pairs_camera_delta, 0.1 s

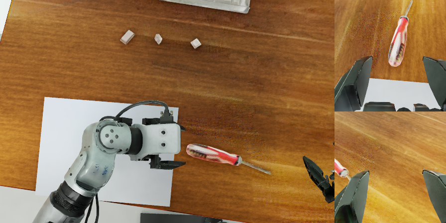R 278 76 718, -34 -59 73, 92 -37 14, 57. L 26 67 774, 78 14 61, -3 98 -19, 58. Camera 855, 0 -23 -97

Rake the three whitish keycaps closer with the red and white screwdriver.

R: position x=+3 y=+4 z=+2 rotation rx=-0.6 ry=-0.4 rz=+0.7 grip=+1 | L: position x=+47 y=+6 z=+25 rotation rx=-2.1 ry=-2.0 rz=+12.2 grip=-1
